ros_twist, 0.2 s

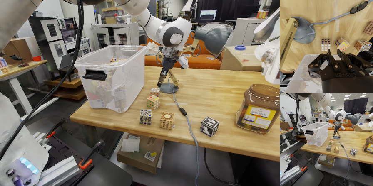R 668 -122 119, -14 29 -95, -94 -35 2, 36. Camera -1 -468 486, 70 52 -49, 57 -82 -5

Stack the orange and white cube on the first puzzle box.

twist: {linear: {x: 0.018, y: 0.024, z: -0.035}, angular: {x: 0.00, y: 0.00, z: -0.02}}
gripper: {position: 0.074}
